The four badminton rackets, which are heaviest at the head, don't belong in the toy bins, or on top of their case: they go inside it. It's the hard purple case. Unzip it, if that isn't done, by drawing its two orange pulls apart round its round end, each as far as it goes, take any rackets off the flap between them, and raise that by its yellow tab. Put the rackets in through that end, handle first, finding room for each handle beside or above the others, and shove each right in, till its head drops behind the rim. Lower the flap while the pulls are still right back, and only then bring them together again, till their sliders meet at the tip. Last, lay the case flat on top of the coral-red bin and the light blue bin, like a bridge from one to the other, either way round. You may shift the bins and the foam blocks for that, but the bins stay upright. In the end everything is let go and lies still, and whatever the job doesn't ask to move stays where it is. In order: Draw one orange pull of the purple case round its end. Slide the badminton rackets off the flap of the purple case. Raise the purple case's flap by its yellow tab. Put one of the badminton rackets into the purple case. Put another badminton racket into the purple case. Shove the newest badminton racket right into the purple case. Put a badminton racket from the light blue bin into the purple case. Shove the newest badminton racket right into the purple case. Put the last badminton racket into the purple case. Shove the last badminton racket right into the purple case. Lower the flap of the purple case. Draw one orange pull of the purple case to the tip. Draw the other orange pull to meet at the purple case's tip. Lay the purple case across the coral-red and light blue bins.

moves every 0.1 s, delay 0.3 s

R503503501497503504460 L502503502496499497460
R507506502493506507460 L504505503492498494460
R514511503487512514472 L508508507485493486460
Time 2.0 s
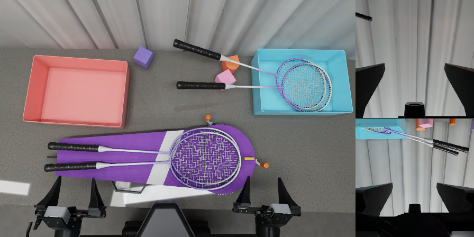C579 R564664241505513599400500505084 L439660242504511599400502504084

R518515504482517520491 L511513511479490481476
R520519505479521524500 L514517513475486478488
R520520505479523525500 L516518513474484476500
R519521504479525524500 L521520513474482476500
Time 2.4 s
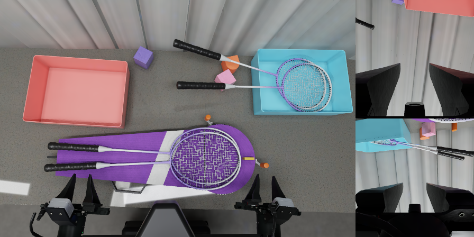C579 R568668242512527595402490516043 L443664244504526596401513501036

R517522504479525524500 L524522512474481477500
R516523503479526523500 L527522512474480478500
R514524503479526523500 L529522511473479478500
R512524503479527522500 L532523510473478479500
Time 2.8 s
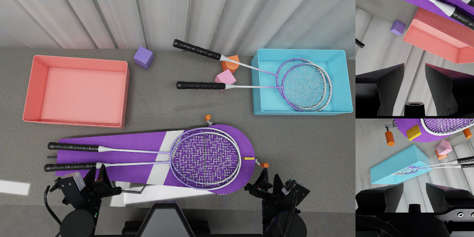C579 R575676245525562574419471552042 L453673250500562579412537471029

R510524502479527522500 L535525508473478480500
R508524501478527521500 L537525506473477481500
R507525500478527521500 L538525504472477482500
R504525498478526521500 L537527503472476483500
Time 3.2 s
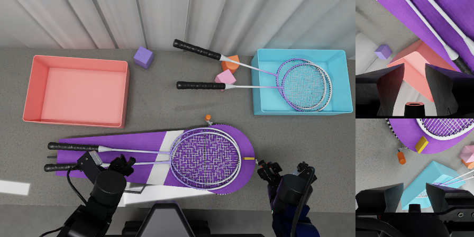C579 R580684247525584548446471579042 L464680254502582557431542441029

R502524497478526521500 L537529501471475485500
R500518495482520516500 L534530500471476486500
R499513494486515511500 L532530499472476487500
R498507494491508506500 L521524497478481491500
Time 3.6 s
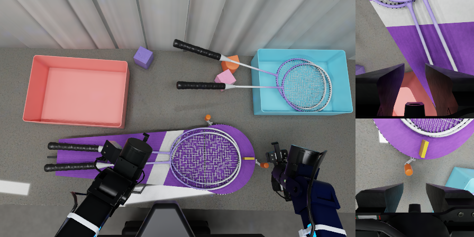C579 R583693249511598517482485597042 L480689258511596527461530413029

R499504494495504503500 L513518496484487495500
R499502495497501501500 L504509497491493498500
R500502496497501500500 L499505497495497500500
R499502496497501500500 L496504497497498501500
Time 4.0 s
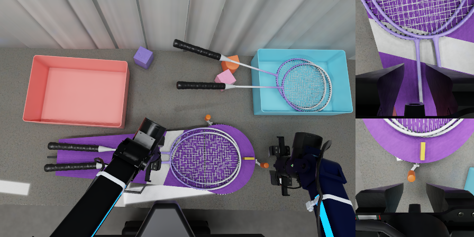C579 R583697249500600503499497600042 L493698259524597502490504401029

R499501496 L496504497498499502500
R500501497 L496504497498499502500
L496504497498500502500
L496504498
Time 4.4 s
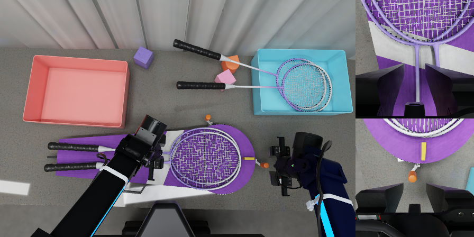C579 R583697248500600502501498600042 L493699259526597500493502400029

L497503499
L498501500
hold
hold
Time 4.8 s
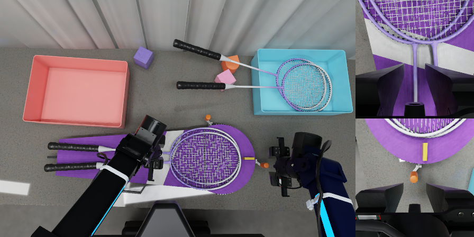C579 R583697248500600501501499600042 L493700259525597498493500400029

hold
R500504500 L500503500
R500508500 L500506500
R500517500 L500513501
R500524500 L501518501
R500524500 L501519501
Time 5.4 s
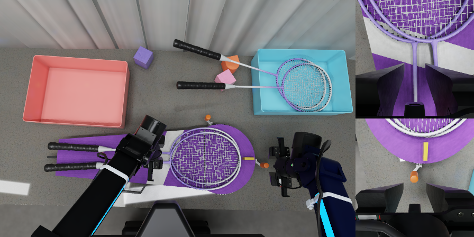C579 R583698248500600500501500600042 L492701258524597498493500400029

R501520501 L501518502
R501511501501500500460 L501515502
R501504501501500500460 L501514502
R501501500501500500472 L501511502
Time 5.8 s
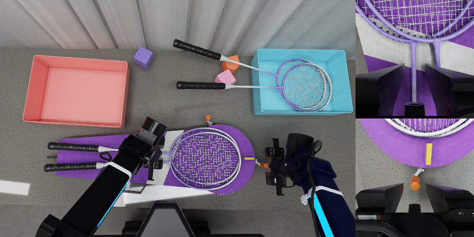C579 R582706247500600499501501600042 L492707258524597497493499400029

R501502500501500500483 L501511501
R498502491500496500482 L501512501
R495502482500492500482 L501513502
R489503469500487500490 L501512502
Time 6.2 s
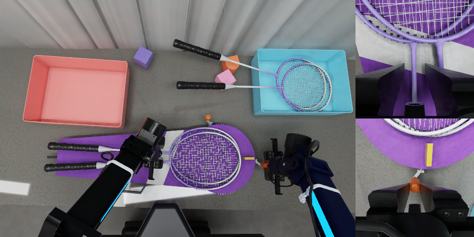C579 R582707248500600500501500600018 L492710258524597497493499400028

R484503462499483500490 L501512501
R478503461499481501490 L501512501
R474503463498480501490 L501512502
R468503465498480501490 L500512502
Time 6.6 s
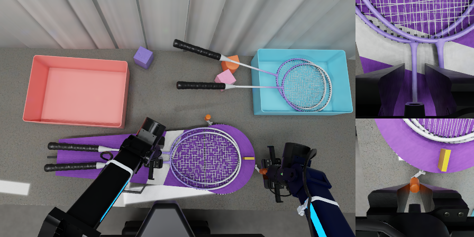C579 R580707238501600501487499599018 L492710258525597497493499400027

R464503468498480502490 L500512502
R459503471499480504490 L501512501
R454503474498480505490 L501512501
R449503479498480507490 L501512502
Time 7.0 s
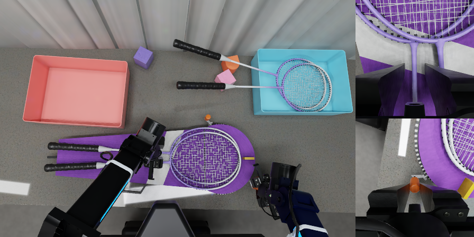C579 R572707226506600502464501593018 L492710258525597497493499400027

R447502483498482507490 L500512502
R445502491499483508490 L500512502
R445502496500483508490 L501512502
R445502503501483508490 L501512501
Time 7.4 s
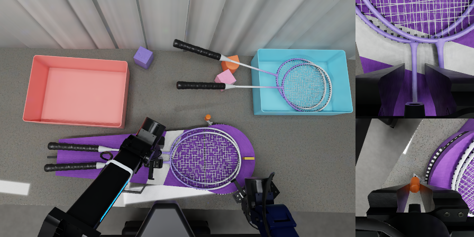C579 R558707217508600500440505580019 L492710258525597497493499400027

R444501509501484508490 L500512501
R451501513502488508490 L500512502
R459501516503492506490 L501512502
R473502514503497504490 L501512501
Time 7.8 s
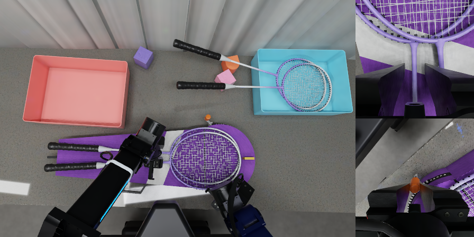C579 R544707215506600498424506565019 L492710258525597497493499400027

R481502512503500504490 L500512501
R486502510504501504490 L500512502
R486502510504501505490 L500512502
R486502510504500506490 L501512501
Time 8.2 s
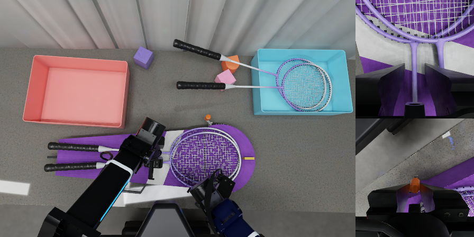C579 R533707217505600496418506557019 L492710258525597497493499400027

R486502510504500506490 L501512501
R486502510504500506490 L500512502
R486502510505500506490 L500512502
R486501510505500506490 L501512501
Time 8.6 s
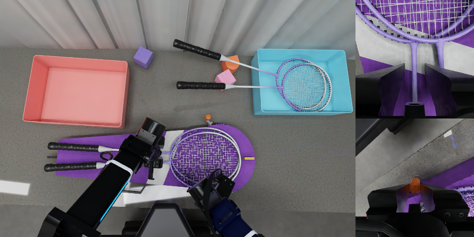C579 R533707217506600496418507557019 L492710258525597497493499400027

R486502510504500506490 L501512501
R487502510504500506522 L500508502
R488501509504500506522 L500504502
R491500508504500506516 L500499501
R499499501502500503500 L500495501
R502489500 L500496500501500501472
R504480498 L501496500500500500472
R514473506498505503500 L501497500500500500485
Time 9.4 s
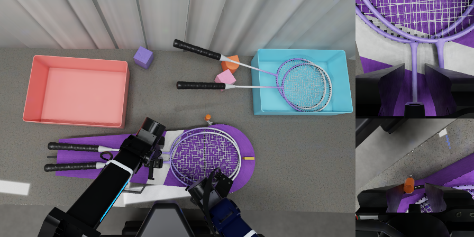C579 R531708219502600499418502558039 L492709258525597498493499400027

R524472513496510505500 L501497499500500500493
R537480525493518509493 L496495500500500500493
R545489533492524513493 L490493500500500500493
R549494538492526515495 L475493500
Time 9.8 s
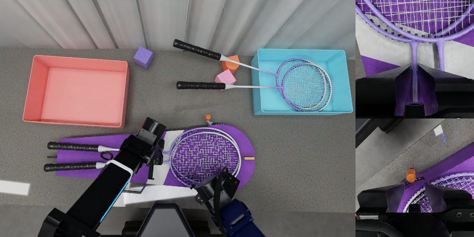C579 R536699223498600500424498564039 L492709259524597498493499400008

R548495540493526516500 L464495501
R545496537493526518500 L458496501
R542497534494527519500 L458497501
R535498528494527519500 L458497501
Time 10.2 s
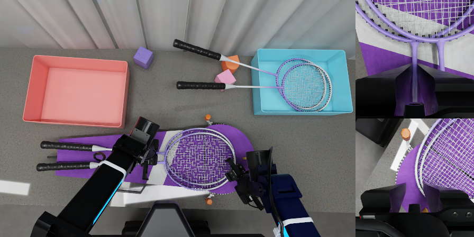C579 R556696238481598495453495588032 L483708258522597497494499400008

R530499525493527519500 L458497501
R518499517494520515500 L461498501
R510498510496514511500 L464498500
R501497504498507507500 L475500500
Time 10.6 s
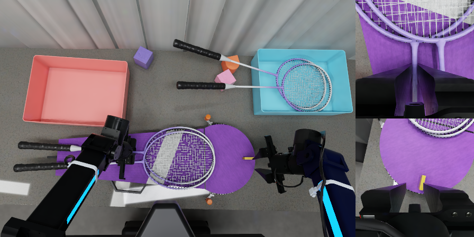C579 R573697251459591498488496599032 L465708259522598498495499400008

R498497501499503504500 L484502500
R496498500 L495501500501501498521
R497498500 L500500501501501498521
R497498500 L502498501501501499515
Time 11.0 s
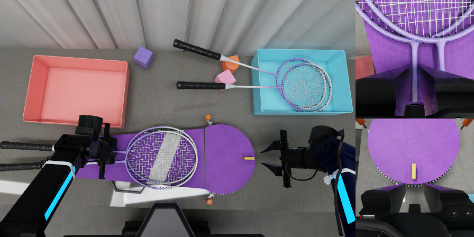C579 R576697254452588501500499600032 L453708259522598497494499400008

R497498500 L501496501
R497498500 L496483499501500499500
L492471497501499498500
L482473487501495495505
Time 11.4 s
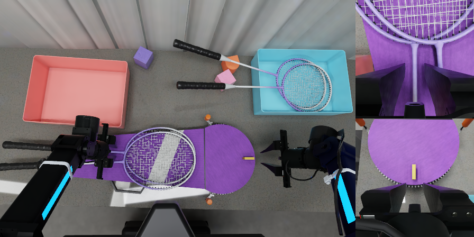C579 R576697254451587501500499600032 L453708259524597497493499400026

L476483476501493493505
L479492476500493493500
L486496483501496494500
L495498493501499496500
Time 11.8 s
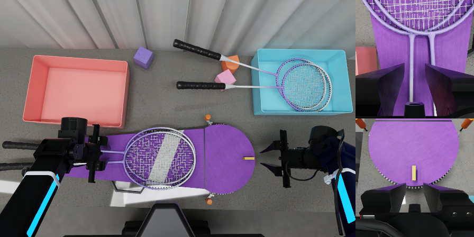C579 R575696254451587501500499600032 L448700256527596500498501400029

L499498499
L502498501
L502498501
L502498501
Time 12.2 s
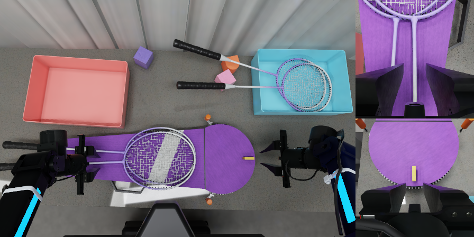C579 R575696254451587501500499600032 L442699250532595501503500400031

L502498501
L501498501
hold
hold
hold
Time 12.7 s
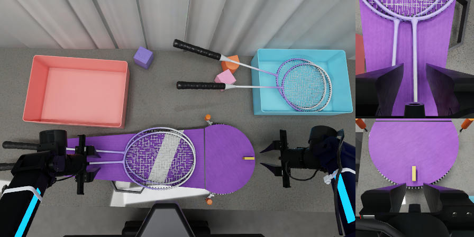C579 R575696254451587501500499600032 L443699250533595502503501400031

hold
R498504500
R496507500
R492516501
R488523500
R488523501 L502504500
R490520502 L502507500
R495512502501501500474 L504515501
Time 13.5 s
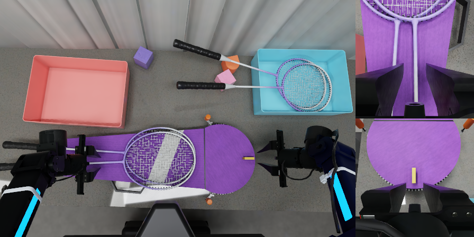C579 R572701254450587500500500600032 L443698250533594502503501400031

R499505501501501500474 L506523501
R501501500500500500486 L507524501
R501501500 L506522502
R499494501501500498500 L503513503501498499469
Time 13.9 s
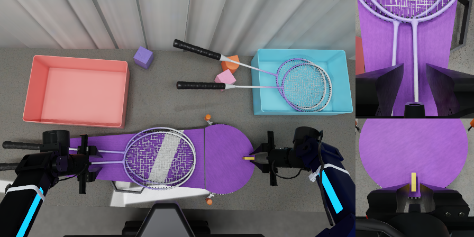C579 R569706254450587500500500600008 L445703250533594501502501400031

R498487501501500496500 L500506502501498499469
R492470501500501491500 L499502501500498500482
R486457501500501489500 L499502500499499500493
R478451500500501489500 L498501500499499500493
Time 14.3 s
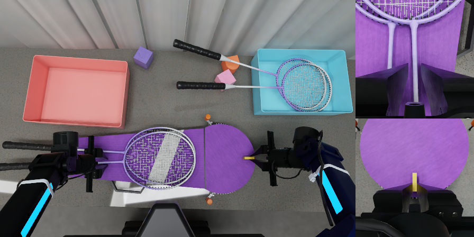C579 R569704254453588500500500600008 L446708250534594503502502400008

R473452500500501489500 L498500500499499500493
R466456500500501489500 L493489500
R462460500500502490500 L488478501500499500493
R457466500500502490500 L484469509502497499493
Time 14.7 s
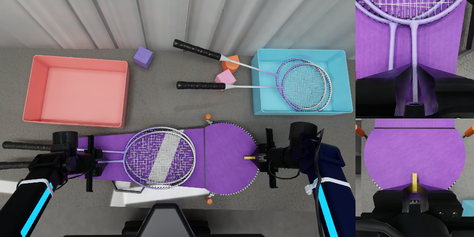C579 R563689254470595500499500600008 L446708250534594503503502400008

R453469500500502491500 L483466517503495498493
R449475500501502491500 L485466529505492496493
R448480500500502491500 L488466537507489495493
R447489501500502490500 L498467545508489493493
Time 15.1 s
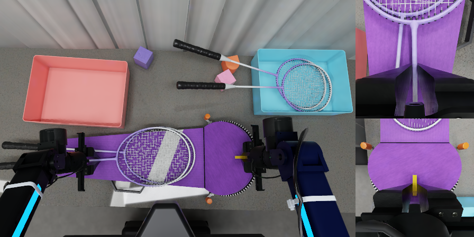C579 R551677254486599500499500600008 L440700253532595505506503400008

R445494501500502490500 L505469548508489492493
R444502500500502491500 L519470548507493491493
R444509501500503491500 L528471547507495491493
R455512501500503493500 L538474543507498492493
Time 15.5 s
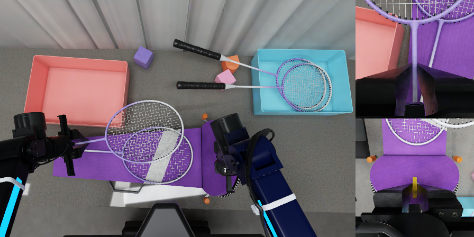C579 R531670254506600500498500600008 L436686271535591520521514403008

R466513501500503494500 L545476540507500492493
R484509501500503497524 L549477536507502493493
R493507501500502500524 L553478533507504494493
R500493501500501500515 L556480527506505495493
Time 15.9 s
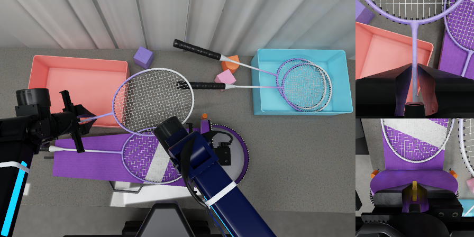C579 R514672254518598500499500600008 L448676288541586530525520405008

R499483501 L558482524506506495493
R500473505510499507500 L560485519507508496493
R502469508518497513500 L560486516507509497493
R505464520527496516500 L561487512507510498493
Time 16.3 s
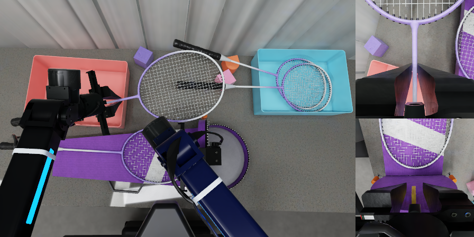C579 R511671255516599501501498600031 L469669298548582533519526406008

R508466530530497515500 L562488508507511498493
R517468541532500507500 L561488502507513497493
R524466551533503500500 L560486498508515497493
R532466558532507493500 L557481492508518496493
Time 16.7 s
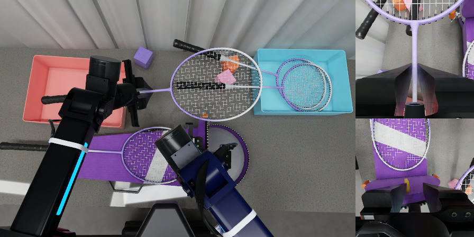C579 R512659259497596528501472596031 L492665302554578532507534406008

R536466560530510488500 L556478488509520496493
R529474547523509489500 L542482489507517496493
R521481533517506492500 L528488492505512497493
R512489517509503495500 L512495497502506498493
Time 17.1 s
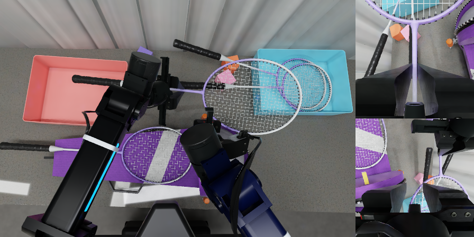C579 R522648279503578562505438578031 L514658300562573528489543410008

R507494508504502497500 L506499500501503498493
R504497503502501498500 L504499501
R503498503 L504499501
R504497503 L504499501
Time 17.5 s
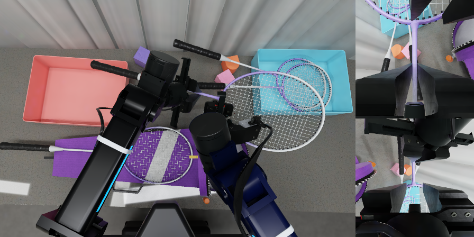C579 R526644286510569571505428569031 L520656298566571524482546413008

R504497503 L504498501
R503498502 L503499501
R502499501 L502499501
hold
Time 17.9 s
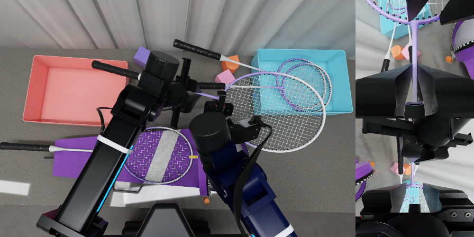C579 R527644287511569572504428569031 L521656298566571523481546413008

hold
hold
hold
R500502503
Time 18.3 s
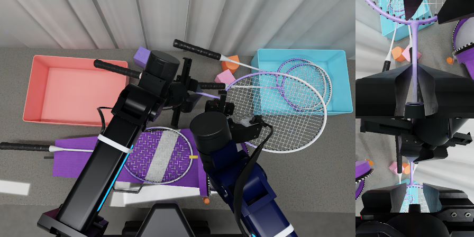C579 R527643287512568572504427568031 L521655298567570523481547414008

R501505506
R502513514
R502520520
R501522521
R499520519
R498511512499498501469
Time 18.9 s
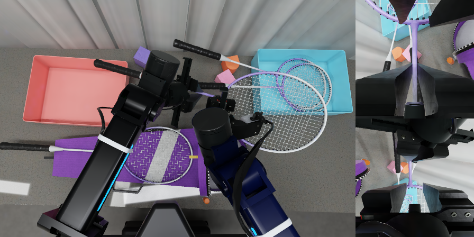C579 R529647292514568572504427568031 L521655298567570523481547414008

R497505505499498501469
R496500502500499501483
R497498503501499501493 L500502497
R497498503501499501493 L500502497
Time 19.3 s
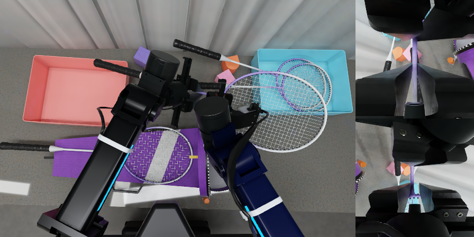C579 R530653296513569571504428569012 L521655298567570524482548414008

R497498503501499501493 L500501498
R497498503 L500501498499500501525
R498498502 L500501498499500501525
R500499501 L491494497500500501519
R502500499 L482486497
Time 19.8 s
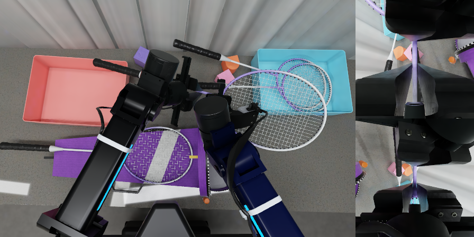C579 R529653296512569571503428569008 L521655298567570524482547414013

R523503495496500502493 L465484491500498503500
R543506492493499504493 L453485487498497504500
R562508487489499505493 L442502482494495507500
R566510484488497506493 L436516478492495509500
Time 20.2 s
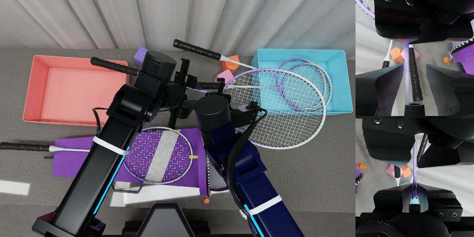C579 R530653297511569572504428569008 L518653295568570522480546413031

R567511481488496507493 L435527476491495510500
R567511479489496507493 L436532476492495510500
R566510479490496507493 L438536476492495510500
R565508479491497507493 L438538476492495511500
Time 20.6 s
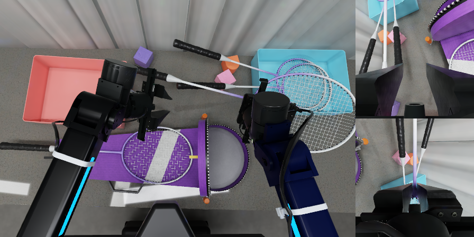C579 R554654294506577563510436576008 L496654287561577518482536408031

R564509481493498507493 L438539476493495511500
R563513480494499508493 L439540476493496511500
R563516479495499508493 L441541476493496511500
R562518479496500507493 L442544476493496511500
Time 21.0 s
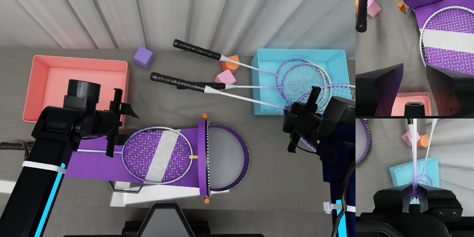C579 R582657287498584554515446583008 L474668277552585510485521403031

R559523477496499506493 L447546477493496511500
R557526476497499506493 L450549478493496511500
R553533474497497505493 L463541484495497509500
R550537473496495503493 L473530488496498507500
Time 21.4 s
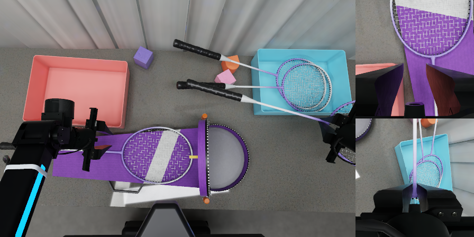C579 R609663280493587550521453586008 L453685266543590503490508401031

R541544472495492501493 L486514496499499505500
R535549471495489500493 L491505498499499504500
R525555471495484500493 L495501500
R519559472495481499493 L495501500
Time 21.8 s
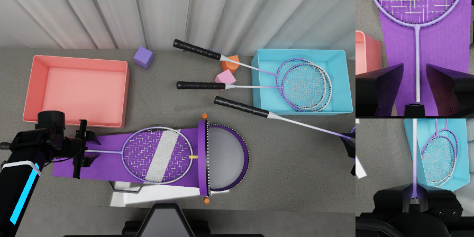C579 R634679268488589544521459589008 L441699260536593498493501400031

R509547479496483499493 L495501499
R504534485497486499493 L495501499
R501515494499492499493 L496500499
R499506497499497500493 L498500499
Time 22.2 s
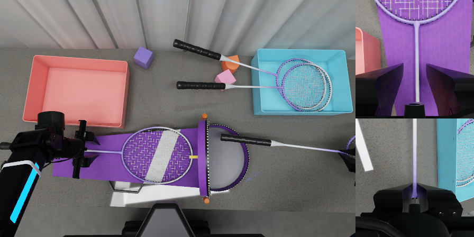C579 R643698259482592536505465593008 L441699260535594498493501400031

R498500499
R497500500
R497500500
R497500500
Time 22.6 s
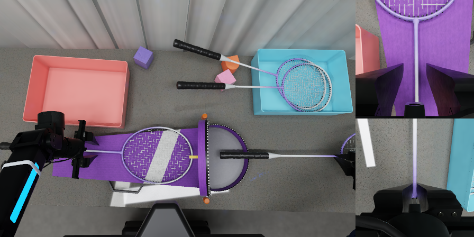C579 R644704256481593532495466594008 L440700260533594498494500400031

R497500500
R497500500
R498500500
hold
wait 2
